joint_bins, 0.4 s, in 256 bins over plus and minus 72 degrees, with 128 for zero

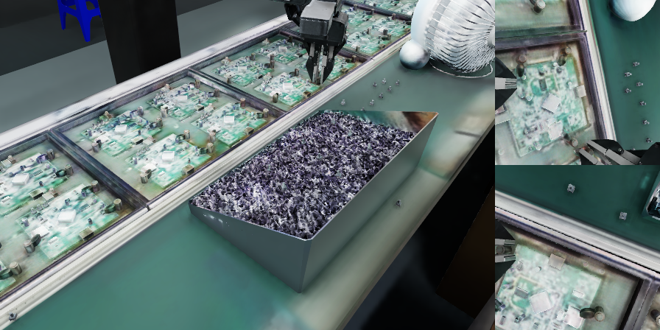R joints -18 0 47 -75 -104 -22 -86, 379 5 19, 1 0 -100, -93 -37 -1, 10. L joints 23 22 -22 -120 28 51 23, 292 126 13, 56 -16 -81, -26 -97 1, 0. Camera 771 -659 404, -51 57 -64, 74 67 1

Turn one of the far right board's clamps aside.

122 126 138 128 119 112 128 49 128 128 128 128 128 128 128 0
